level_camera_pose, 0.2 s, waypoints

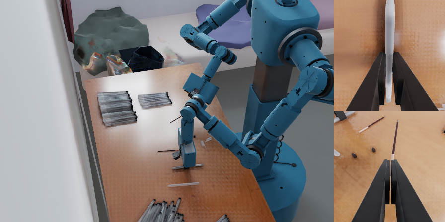R 96 1465 1540, -49 68 -54, -75 -1 66, 1. L 80 1518 1263, 1 100 -1, -17 1 99, 7. Camera 1533, 0 69 72, 100 0 0
R524866635451568446425499566001 L520879566501600499483501599007

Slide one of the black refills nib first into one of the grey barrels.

R524866635451568445425499566000 L517875568500600499483500598000
